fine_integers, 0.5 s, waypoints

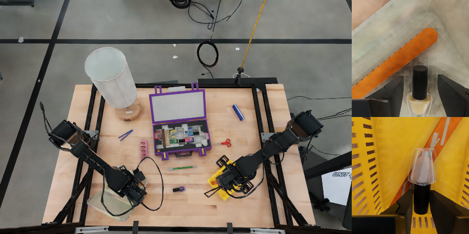R -141 -244 27, 0 0 -100, 76 65 0, 15. L -195 222 20, 0 0 -100, -83 -56 0, 33. Camera -299 4 1055, 41 1 -91, 1 -100 -1
-14089,-24387,2748,13080,28535,-40,1505,-19546,22181,1976,-27697,14786,-20,3265

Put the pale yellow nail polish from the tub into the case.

-14089,-24386,2748,13082,28539,-35,3005,-19473,22253,2153,-27657,14743,79,0
